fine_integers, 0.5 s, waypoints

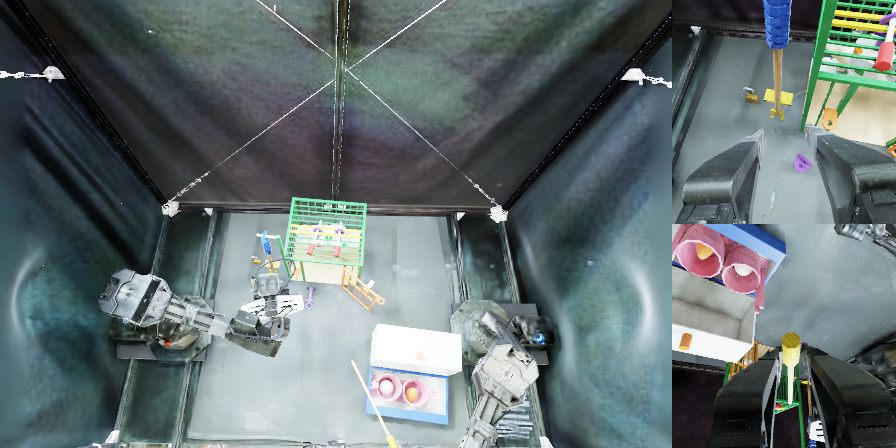R -293 -137 288, 37 19 -91, -45 89 0, 13. L 82 167 232, 81 15 -56, 19 -98 1, 32. Camera -216 10 1234, 44 -1 -90, 1 -100 2
-29261,-13693,28828,-6361,26429,1366,1304,8246,16721,23242,-26958,-2614,-14263,3187

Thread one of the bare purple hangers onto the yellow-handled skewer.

-29187,-13720,28799,-6409,26458,1346,0,5596,12636,11769,-23669,-9777,-11502,3184
